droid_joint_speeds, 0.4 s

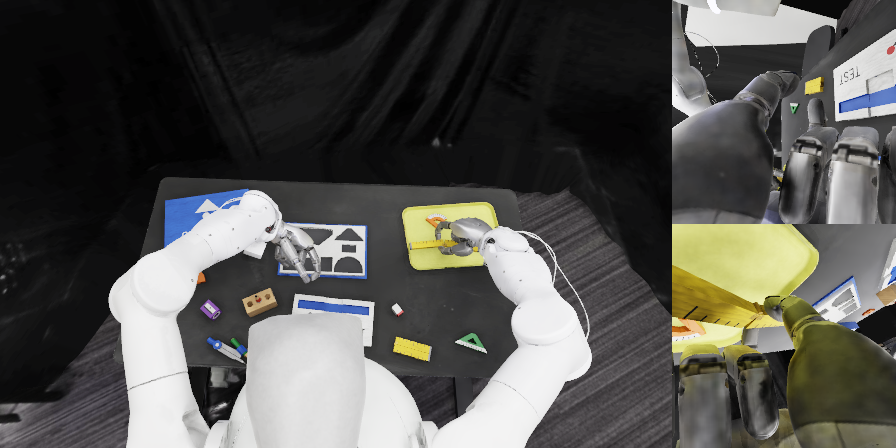R joints 86 -47 -42 50 -59 -10 35, 531 -340 60, 0 45 -89, -100 -3 -1, 18, tips -42 -83 196, -41 -108 196, -22 -77 99, -3 -78 93, 16 -85 82. L joints 104 -18 -50 62 -29 54 21, 391 35 176, -90 -30 -32, 42 -36 -83, 21, tips -47 77 196, -47 105 194, -28 75 100, -8 77 94, 9 86 86. Camera 78 -28 1154, 43 -1 -90, -1 -100 0

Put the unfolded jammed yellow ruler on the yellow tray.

[-0.12, 0.07, 0.05, -0.24, 0.09, 0.04, 0.13, 0.96, 0.000, 0.000, 0.000, 0.000, 0.000, 0.000, 0.000, 0.000, 0.000, 0.000, 0.000, 0.000, 0.000, 0.000, 0.000, 0.00, 0.00, 0.00, 0.00, 0.00, 0.00, 0.00, 0.76, 0.000, 0.000, 0.000, 0.000, 0.000, 0.000, 0.000, 0.000, 0.000, 0.000, 0.000, 0.000, 0.000, 0.000, 0.000]
